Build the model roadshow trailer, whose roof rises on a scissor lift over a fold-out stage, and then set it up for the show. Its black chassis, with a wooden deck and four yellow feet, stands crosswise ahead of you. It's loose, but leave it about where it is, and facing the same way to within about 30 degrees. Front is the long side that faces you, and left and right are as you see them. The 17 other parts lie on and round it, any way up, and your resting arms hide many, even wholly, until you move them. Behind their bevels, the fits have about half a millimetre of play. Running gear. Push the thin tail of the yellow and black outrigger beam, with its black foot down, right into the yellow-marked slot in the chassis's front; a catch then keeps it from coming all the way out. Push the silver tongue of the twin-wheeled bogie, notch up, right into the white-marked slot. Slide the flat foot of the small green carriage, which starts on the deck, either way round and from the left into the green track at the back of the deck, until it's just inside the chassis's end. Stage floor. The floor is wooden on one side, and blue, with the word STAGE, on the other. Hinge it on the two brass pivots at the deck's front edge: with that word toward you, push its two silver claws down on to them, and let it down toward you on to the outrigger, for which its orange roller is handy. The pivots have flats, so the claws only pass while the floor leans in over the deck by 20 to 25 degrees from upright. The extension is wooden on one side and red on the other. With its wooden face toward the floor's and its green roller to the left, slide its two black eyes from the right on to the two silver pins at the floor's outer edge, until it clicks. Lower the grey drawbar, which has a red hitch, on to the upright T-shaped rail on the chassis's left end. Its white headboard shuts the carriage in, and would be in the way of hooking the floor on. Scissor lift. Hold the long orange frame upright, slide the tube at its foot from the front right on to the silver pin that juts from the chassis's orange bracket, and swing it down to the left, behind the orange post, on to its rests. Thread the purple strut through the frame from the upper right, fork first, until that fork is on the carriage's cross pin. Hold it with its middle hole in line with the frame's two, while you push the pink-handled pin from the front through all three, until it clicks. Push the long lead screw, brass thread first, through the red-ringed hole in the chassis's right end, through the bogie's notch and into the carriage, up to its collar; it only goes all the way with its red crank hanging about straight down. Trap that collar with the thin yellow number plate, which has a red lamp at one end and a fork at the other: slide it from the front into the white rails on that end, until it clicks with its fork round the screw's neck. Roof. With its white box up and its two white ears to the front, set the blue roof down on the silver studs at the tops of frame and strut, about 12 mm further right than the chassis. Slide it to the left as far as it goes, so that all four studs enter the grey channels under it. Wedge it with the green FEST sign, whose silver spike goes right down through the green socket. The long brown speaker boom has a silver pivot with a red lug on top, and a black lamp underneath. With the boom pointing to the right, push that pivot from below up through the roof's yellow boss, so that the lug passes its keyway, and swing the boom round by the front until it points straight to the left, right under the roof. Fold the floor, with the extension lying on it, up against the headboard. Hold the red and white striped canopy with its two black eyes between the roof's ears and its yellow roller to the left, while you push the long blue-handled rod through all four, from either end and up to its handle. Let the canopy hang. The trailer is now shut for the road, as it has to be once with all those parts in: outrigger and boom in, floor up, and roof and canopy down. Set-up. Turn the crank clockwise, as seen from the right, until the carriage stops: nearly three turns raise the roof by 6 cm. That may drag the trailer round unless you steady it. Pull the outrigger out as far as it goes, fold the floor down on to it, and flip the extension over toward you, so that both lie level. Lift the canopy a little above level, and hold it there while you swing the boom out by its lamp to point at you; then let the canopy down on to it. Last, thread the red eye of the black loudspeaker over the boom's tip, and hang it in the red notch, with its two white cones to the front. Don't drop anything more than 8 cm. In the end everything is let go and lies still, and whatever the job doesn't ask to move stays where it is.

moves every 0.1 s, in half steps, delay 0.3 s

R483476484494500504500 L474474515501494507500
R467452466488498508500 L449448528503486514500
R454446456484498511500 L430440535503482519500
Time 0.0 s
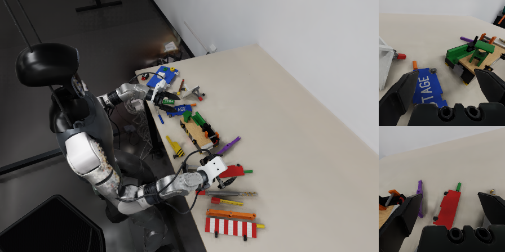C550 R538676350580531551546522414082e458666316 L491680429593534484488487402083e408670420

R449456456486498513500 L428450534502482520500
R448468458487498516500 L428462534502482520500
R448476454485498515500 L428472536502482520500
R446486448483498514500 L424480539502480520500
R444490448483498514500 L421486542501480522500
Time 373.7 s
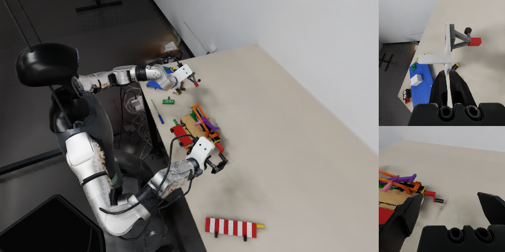C550 R527661355569537562567499426080e463641295 L494671463526556578558555441004e437640431

R498508530485484509500 L481466540512494497497
R494502534485482509500 L476458546513494495497
R494496545483478508500 L465446561518492493497
R494502530486486507500 L475460542513494495497
R494500530484486506500 L480460535514498493497
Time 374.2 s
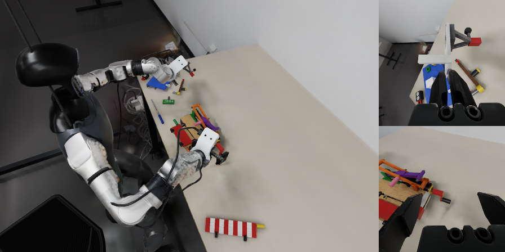C550 R527661364557547568578497437080e470639301 L487664474522548585564559450004e433637435

R490498533483484508500 L478452541515498491497
R489492541482480507500 L468436554520496489497
R492500525484486506500 L478456536514496493497
R491502526483488508500 L482450536517500492497
R490498533481486509500 L484444537519502491497
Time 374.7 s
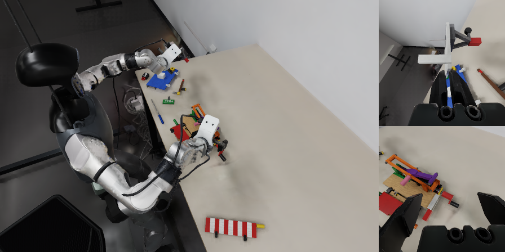C550 R525660372545557569585495448080e476635308 L481653485522537590568560459004e428633438

R488494543478484510500 L475426548524502489497
R493500525482490507500 L486448533518502493497
R493506527479490508500 L493444527520508494497
R492504538474488509500 L500436524522516494497
R489502545474488509500 L497426527527516494497
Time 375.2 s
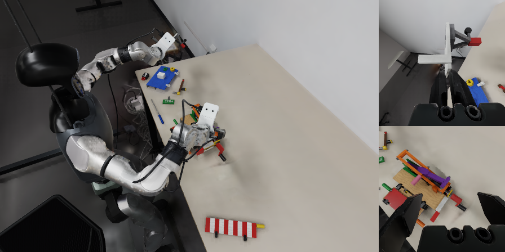C550 R523660379533570564591495459080e481630320 L477641493525523594572561466004e422629440

R495514541466492507500 L513428516528524497497
R496518544458492506500 L524430506529530499497
R502520540452496499500 L535436494529536504497
R510522528449500491500 L539442484529538508497
R517510505467504490500 L546460474527540514497
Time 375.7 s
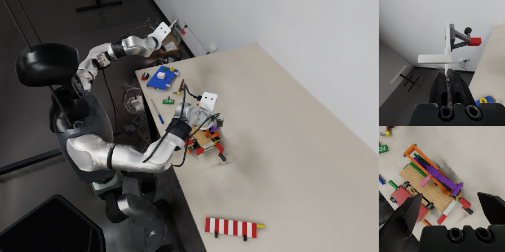C550 R519661391521582553595495469080e483624333 L478628496540508592569564465004e418626441

R514498497482502490500 L546468470525538517497
R517490486494504493500 L547480462522538520497
R508488497496500494500 L547486457522536520497
R507488499498500495500 L544496454521536522497
R506488501497500492500 L543504451522536525497
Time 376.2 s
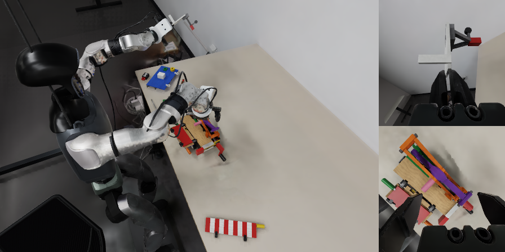C550 R519665394522591536595488472080e480620350 L489619489567498574548577458004e416623441

R504490502 L542512448520534528497
R504492502 L537516449520532528497
R502496501 L534522447518532529497
L535528445518532529497
L531532444519530532497e509508500
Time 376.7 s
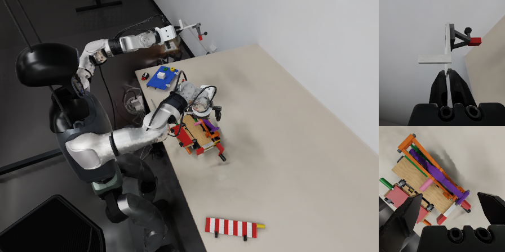C550 R520664394524591534595485472080e480619350 L498620478584504554521589460004e416622441

L529536443519530532497e511508500
L522534444520528530497
L519532447520528530497
L514542447521528533497
L513546449522526534497
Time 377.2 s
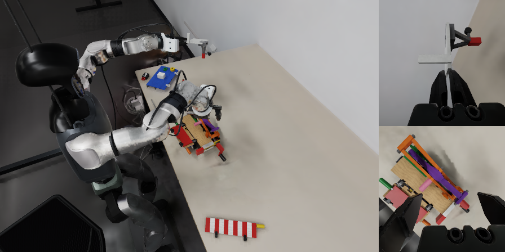C550 R520664394525591534595485472080e480619350 L504628465592520534490595471004e418622441

L508550451522526534497
L505550452522524534497
L500550454522524534497
L499550458524522534497
L496550459524522534497
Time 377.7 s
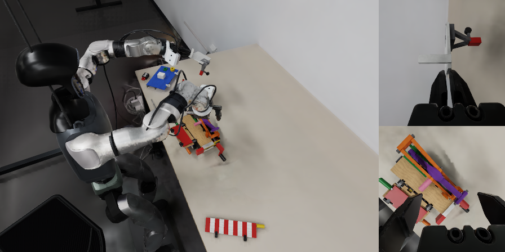C550 R520664394525591534595485472080e480619350 L506637455591537520464593488004e420621440

L493550462525522533497
L489550465527522533497
L488548467528520532497
L489544469530520531497
L486544472530520531497
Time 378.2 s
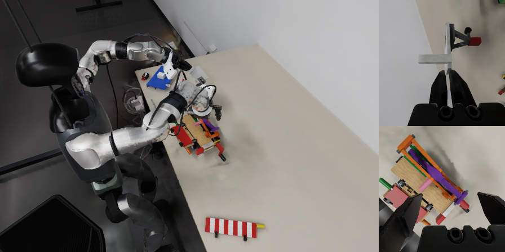C550 R520663394525591534595485472080e480619350 L505647445582557513442581513004e423620440

L485540474531520529497
L484538478532518527497
L485534480535520526497
L485532480537520525497
L487526479538520523497
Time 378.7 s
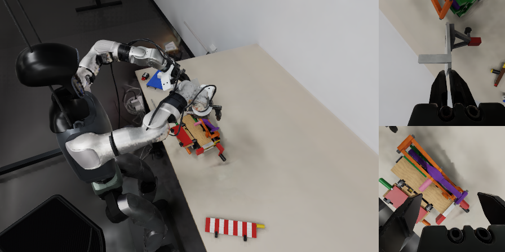C550 R520663394525591534595485472080e480619350 L501657437568572515430558542004e426619438

L487524479537520520497
L491518481539520517497e518506493
L491514481539522515497e518506493
L499504473540524509497
L502496470540524504497
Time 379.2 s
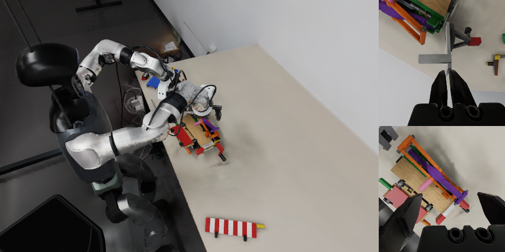C550 R520663394525591534595485472080e480619350 L498662431559577524432531567004e430618436

L504496467540524502497
L504496471537522501497
L504496480526516500497
L507502490516508498497
L508508492510504498497
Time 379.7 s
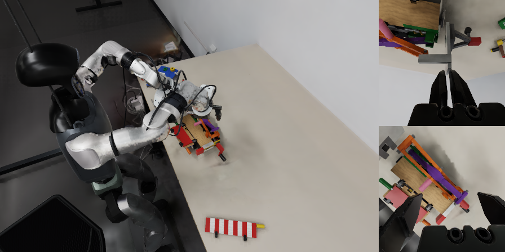C550 R520663394525591534595485472080e480619350 L498662423562572532447508584004e434618434

L509510493507502499497
L508512497
L508512497504500500497
L507512499
L507510499505498498497
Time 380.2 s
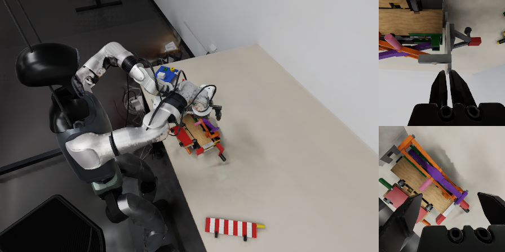C550 R520663394525591534595485472080e480619350 L499664419563570533452502588004e437618432

L506506502
L505502504
L504500506
L504500506
L504500506
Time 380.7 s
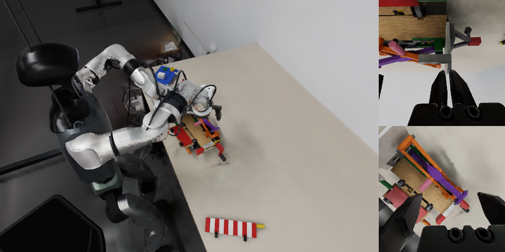C550 R520663394525591534595485472080e480619350 L499666418564569534452501588004e438619432

L504500506
L504500506
hold
hold
hold
hold
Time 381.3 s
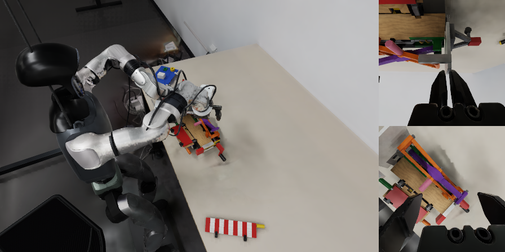C550 R520663394525591534595485472080e480619350 L499666419564569535451500587004e438620432

hold
L499500497
L500500496
hold
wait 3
L498504499
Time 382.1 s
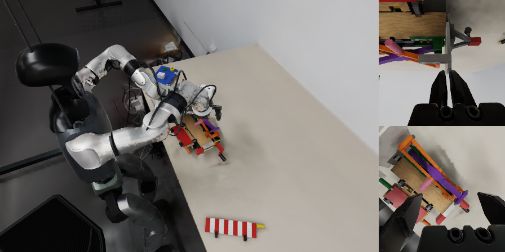C550 R520663394525591534595485472080e480619350 L500666419564568536451500587004e439620431

L500508500
L500512500
L500514500502500501497
L500516500
L500516500
L501518503
L501518503
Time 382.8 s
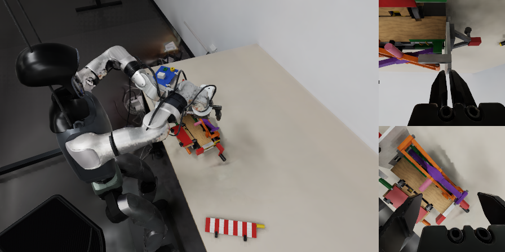C550 R520663394525591534595485472080e480619350 L499668419563568536451500587004e439621431

L502520501
L502518501
L500514500
L499512502
L499514502
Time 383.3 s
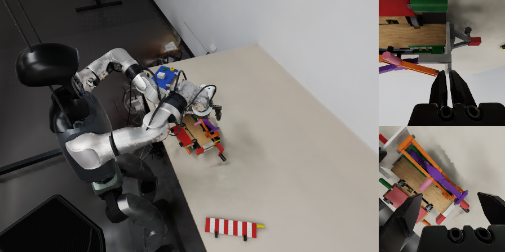C550 R520663394525591534595485472080e480619350 L499672419563568536451500587004e440623431

L500514500
L502508501
L501504503
hold
hold
